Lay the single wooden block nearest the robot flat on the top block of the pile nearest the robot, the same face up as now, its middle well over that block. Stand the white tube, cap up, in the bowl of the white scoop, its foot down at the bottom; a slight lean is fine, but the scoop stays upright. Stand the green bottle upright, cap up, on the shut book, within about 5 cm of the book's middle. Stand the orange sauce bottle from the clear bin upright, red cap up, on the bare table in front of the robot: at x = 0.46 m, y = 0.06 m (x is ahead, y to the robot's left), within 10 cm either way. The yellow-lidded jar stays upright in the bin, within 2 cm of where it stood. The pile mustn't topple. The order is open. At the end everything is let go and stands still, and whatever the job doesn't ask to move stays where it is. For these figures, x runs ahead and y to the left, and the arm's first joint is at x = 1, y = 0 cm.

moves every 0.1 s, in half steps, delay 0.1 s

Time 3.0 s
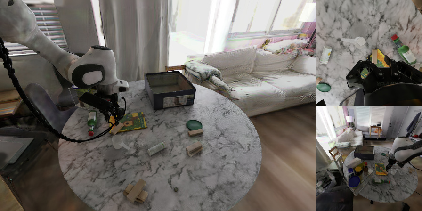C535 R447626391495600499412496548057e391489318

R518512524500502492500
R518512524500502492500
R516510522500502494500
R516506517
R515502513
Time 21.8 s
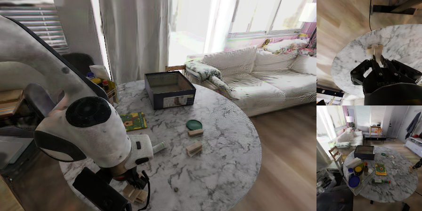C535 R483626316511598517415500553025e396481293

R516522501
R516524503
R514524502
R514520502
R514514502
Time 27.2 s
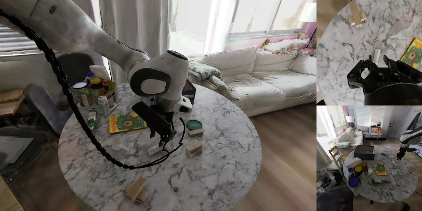C535 R501621358481598496433490574051e413503318

R545540532472516508500
R540540527473516506500
R538540526475516507500
R535540523478512504500
R531540522480512504505
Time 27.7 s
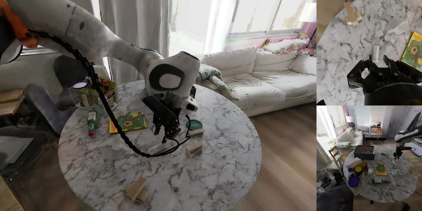C535 R504623363472595488440493580051e421517323

R527538523480512502505
R522538523480512504500
R522538525482512503500
R522538525482512503500
R519538520485510500500
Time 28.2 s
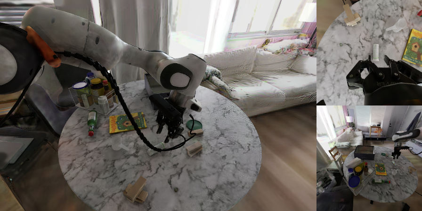C535 R506625366466592483444495583056e427529325

R516536517488508498500
R512534514489506497500
R509528513491506495500
R504526514491506495500e505538506
R503526511491506495500
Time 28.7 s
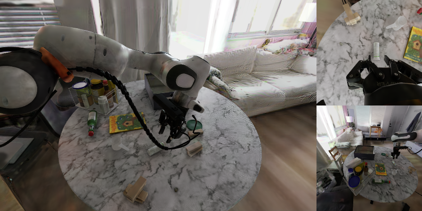C535 R508626367464591481446496584056e430539324

R502522509493504496500
R505516504495502496500
R504506499
R505496497
R503492497
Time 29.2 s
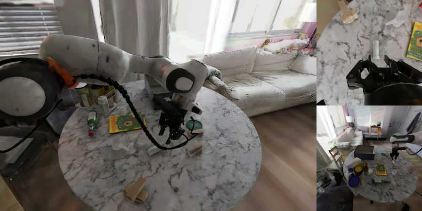C535 R508630369465591479448499585056e431543325

R501492498
R499496498
R496498499
R496500499
R496500499
R496500499
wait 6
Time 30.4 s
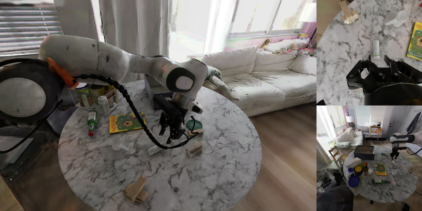C535 R509630368465591479448500585056e431543325

hold
R500496500
R500496500
hold
hold
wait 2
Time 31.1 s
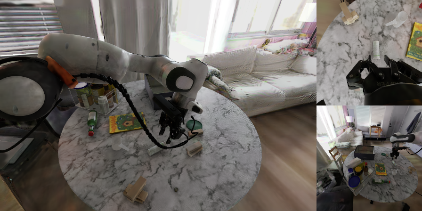C535 R509629368464591479448499585056e431542325

hold
hold
R494520500501496498500
R488534498
R486534498
R485534493
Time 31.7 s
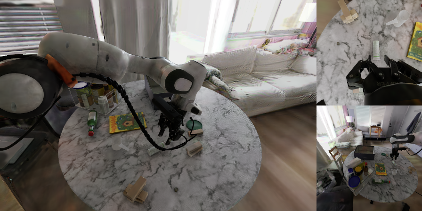C535 R508632368465591479447499585056e430541325

R490530493
R494526492
R498518491
R500516494
R502514494
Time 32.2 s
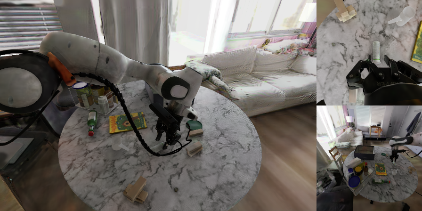C535 R505638367465591478447499585056e429540327

R501516496
R501518496
R503516497
R502510499
R506504500
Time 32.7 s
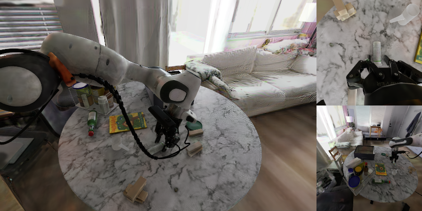C535 R504641367465591478446500584056e428539327

R506500500
R508500500
R508500500501498498460
R506500500501498498460
R504500499501500498460
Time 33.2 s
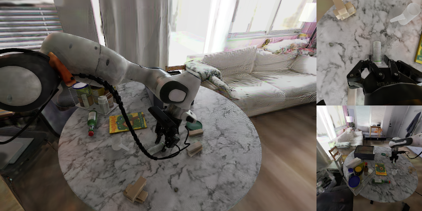C535 R504641367465591478446500584047e428539327

R504500499501500498460
R502500499500500500468
R501500498500500500473
R501500498500500500473
R500500500500500500473
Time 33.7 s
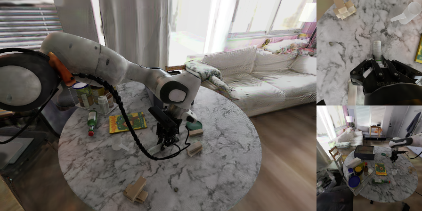C535 R505641367466591478446500584028e428538327

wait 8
R496464501500504494490
R492426500502506486490
R477404501504512474490
R460392502506518466490
R435398499506522460490
R417410492506524458490
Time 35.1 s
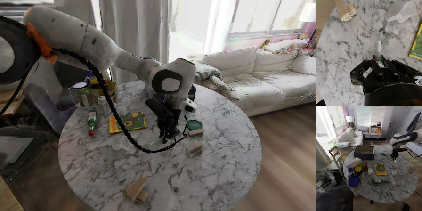C535 R507629369480596482449505586028e420523328

R394432483504526459490
R380452474504526459490
R376470473506526460490
R382474481507524456490
R393474489509524455490
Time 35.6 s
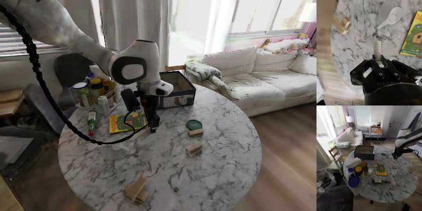C535 R494617370507599486465515592028e398497324

R402474493511522455490
R411478498514522454490
R421480499514522454490
R430482502514522454490
R439484507514524454490
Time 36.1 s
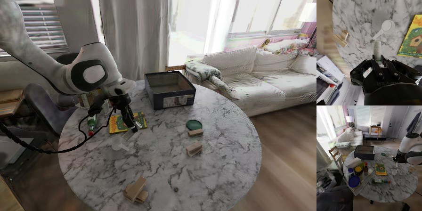C535 R477615368536592487482520596028e381486317

R449482510514524454490
R459482513514524452490
R471480514513522450490
R482478518512522445490e401528550
R494476519511522443490e388544567
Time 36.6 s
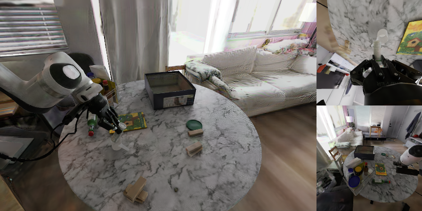C535 R462615367557581487500516599028e368484316

R504472520508522440490
R518468518505516449490
R523464521502514451490
R525462522504514453490
R523462521504514453490
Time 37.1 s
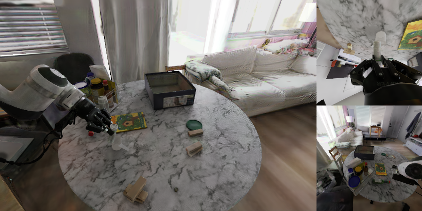C535 R456616367572567482514510598028e352490324

R524464524503510461490
R519466527503510461490
R514468529506512460490
R510470530507514456490
R510470534505510464490
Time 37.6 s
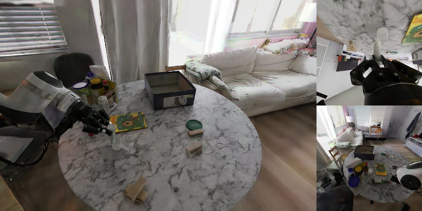C535 R456615365581554478523506597028e341496328

R514472538504504472490
R518472539502502480490
R521472535503502484490
R521474535504502487490
R519476535504502487490
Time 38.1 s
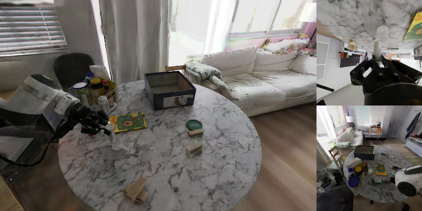C535 R455614365585547476525503597028e336501330

R515480532503502490490
R510490522502500492490
R507496512
R503500503
hold
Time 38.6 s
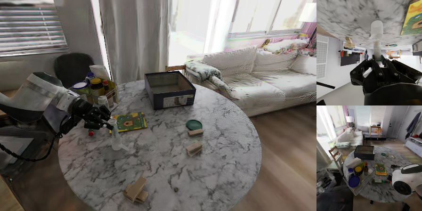C535 R457611370587542476526500597028e335503332

hold
hold
hold
R496518499
R496536499
R496548499
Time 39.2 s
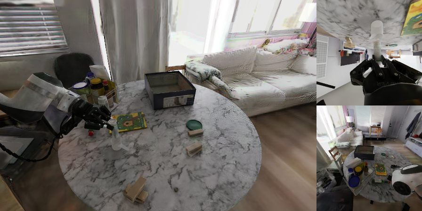C535 R457612369588542476526500597028e334504333

R500552500
R503552503
R505548506
R506542508
R506530508
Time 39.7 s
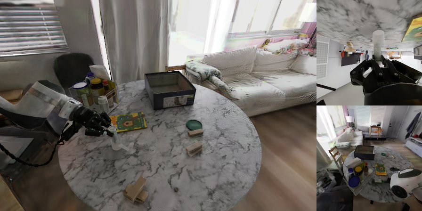C535 R456620368587542475527501596028e335508337

R504524507
R504522507
R502524507
R503526505
R503526505
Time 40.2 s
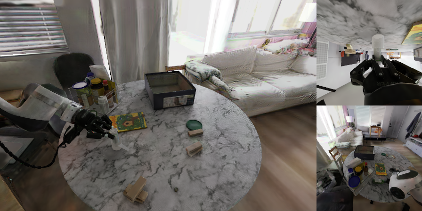C535 R456624369588541475527501596028e334512339

R503524505
R503518505
R503514505
R503510505
R501508504
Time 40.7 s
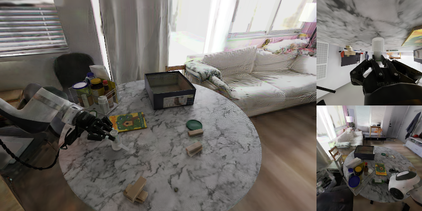C535 R457626369588541475527501596028e334514341

R501508504501500504526
R501508502501500504526
R501506502501500504526
R501504502499498502517
R502502501499498502508
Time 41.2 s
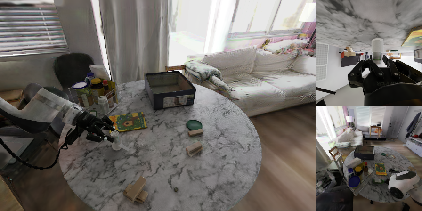C535 R457627369587542476527500596049e335514341

hold
hold
hold
hold
hold
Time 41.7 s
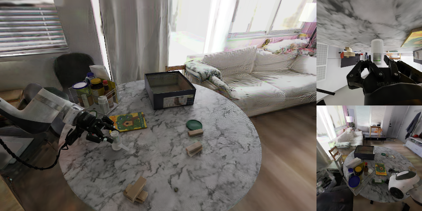C535 R457628369587543476526500596054e335515341

hold
hold
hold
hold
hold
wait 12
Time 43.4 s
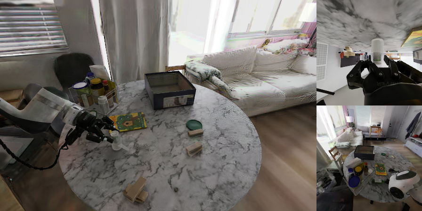C535 R457627369587543476526500597054e334514341

R476478511505504506500
R451454523510506509500
R435454537519512520500
R424460538525520528500
R424476536528524538500
R431484536532526541500
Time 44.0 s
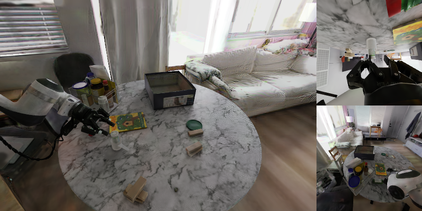C535 R449622376583551478530492595054e335507335

R433490541532526541505
R437492544532526541505
R440496547532526541505
R442498547533526541500
R444498548533526541500
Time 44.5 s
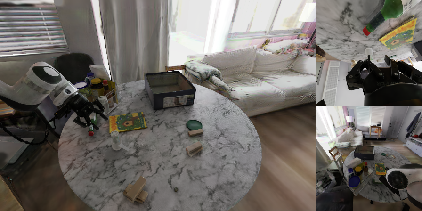C535 R438622384566572481546481587059e346494328

R446498548533524541500
R450498550535524542500
R452498548536524540500
R455496547536522540500
R456496543536522540500
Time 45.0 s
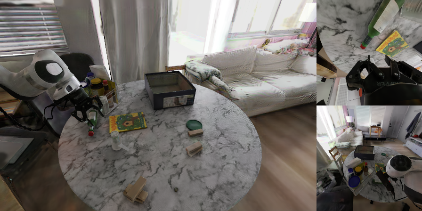C535 R430623392545589490564477573060e357488323

R457496539536522540506
R456496535536522540506
R458496529537522538505
R456496527537522538500
R457496525535520538500
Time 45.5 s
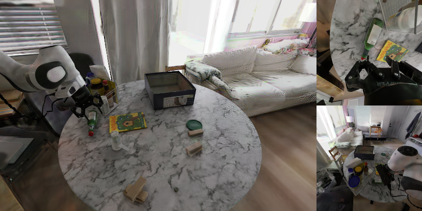C535 R424624400523597506579478558066e366486320

R460494523535520538500
R464492523535520538500
R467492519533520535500
R475490513524514526500
R476490511522512523505
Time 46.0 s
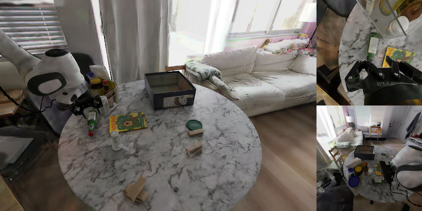C535 R419625404503597526590486542067e373485318

R473490515524514524505
R472490517522512523500
R475490520524514524500
R478490525527516527500
R478490525525512526500
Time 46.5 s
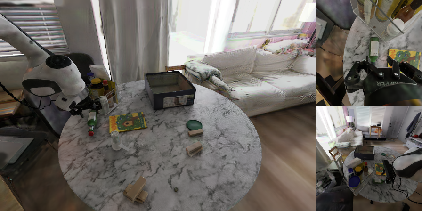C535 R416625405494592539595493531072e376485316

R482490524517506520500
R485488523511502514500
R483490522507500511500
R481490521505500510500
R482492520505498510500
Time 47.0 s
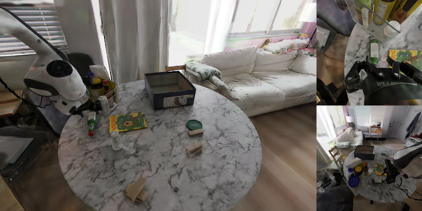C535 R416625406490588546596497527072e378485316

R487492515504500507500
R495496509
hold
hold
hold
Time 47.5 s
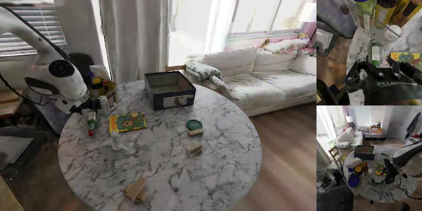C535 R414624408487587548596500527072e378485316

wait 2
R499522504
R497544510500502500500
R498562514498504499500
R502572515
R508562515
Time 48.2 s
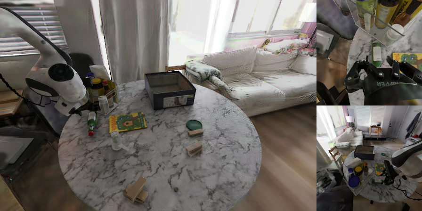C535 R412627409486586549597501526072e379486318

R511556514497502495500
R512548514
R513544512497502495500
R512538508495502494500
R513534506495502494500
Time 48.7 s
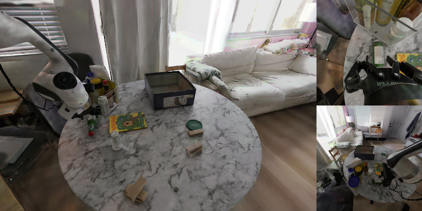C535 R412634411486586550597501525072e380490325

R511534505495502494500
R511534505497502495500
R511536503495500494500
R512532502495500494500
R510526501495500494500
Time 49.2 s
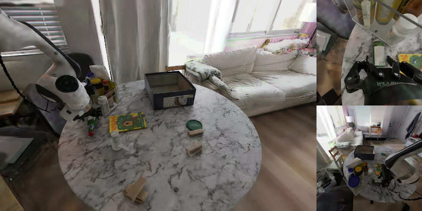C535 R412638412486586549597501525072e381493327

R510520501497502495500
R511516499
R511514499497502495500
R511514497495500494460
R509514497495500494460
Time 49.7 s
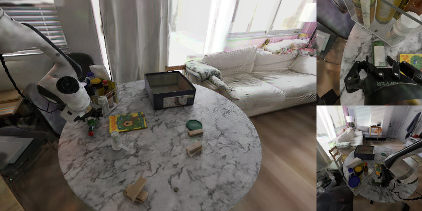C535 R412639412486586550597501525070e381494328

R507512498497500497460
R502508499497500497460
R502504501498500499460
R501504498498500499460
R499504498498500499460
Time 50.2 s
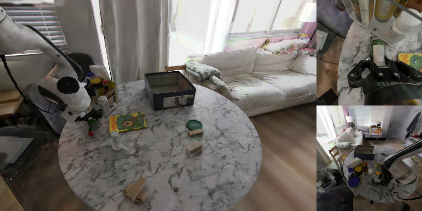C535 R413640412488586549597500525047e381494329

R499504498498500499460
R499504498
R499504498
R499504498
R499504498
R499504498
R499504498
R499504498
R499504498
R499504498
R499504498
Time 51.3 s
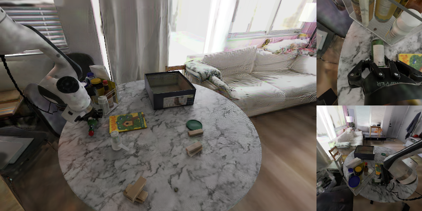C535 R413640412488587548597499525047e381494329

R499504498
R499504498
R499504498
R499504498
R499504496
R499504498
R499504496
R508470481497498497490
R514436467493494494490
R529420459488486484490
R537406459484480476490
R542400465484476470490
R543402469484476470490
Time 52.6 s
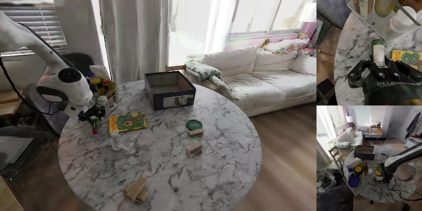C535 R420636408494592538594492534047e379492327

R545412468484474470490
R548422466482474470490
R552430466482474470490
R553436468481474471490
R550442471481474473490
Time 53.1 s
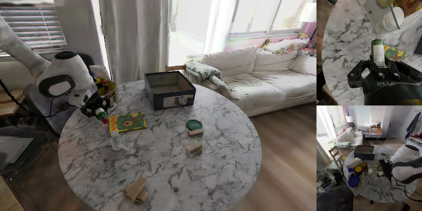C535 R432626405512596523581477553047e374488323

R549448471478474475490
R547456475476476474490
R549462477475476474490
R551468484473476471490
R553472489473476471490
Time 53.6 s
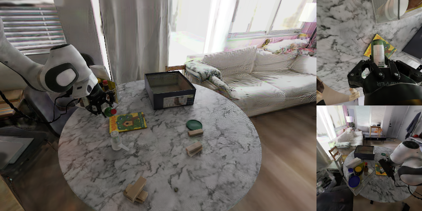C535 R443619402530594514564469571047e369487322

R556476494472476469490
R557480496472476469490
R557482498472476467490
R556486500471476466490
R555488506471476464490
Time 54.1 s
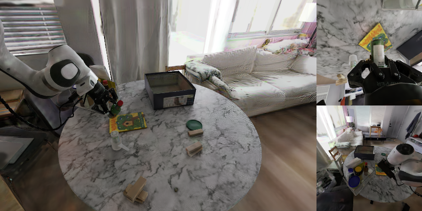C535 R451617402548587506542471586047e361492329

R553488510474476463490
R550490513474476463490
R548492514474474461490
R545494516474474461490
R543492515476476463490
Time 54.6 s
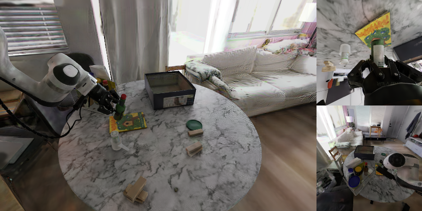C535 R457618404566575502519480596047e349503338

R538490512483484472490
R536488511485486475490
R535484508485484475490
R533482508485484475490
R534482506483484472490
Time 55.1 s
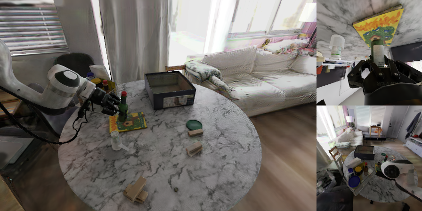C535 R460620407578562504503490599047e339516344

R533484508481482471490
R531484507485486475490
R528482504491492483490
R525478501495498488490
R521474498
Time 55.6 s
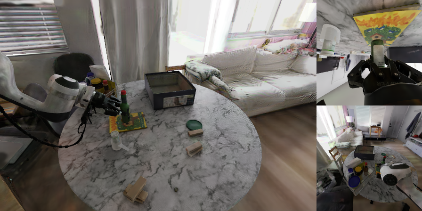C535 R462621409586551507491501600047e332529347

R520472496
R519474493
R517476493
R512480493
R507490492
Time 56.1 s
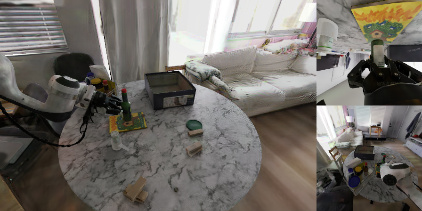C535 R464619409587548508491501600047e331531347

R502498492
R498502493
R497504495
R495504494
R495504494
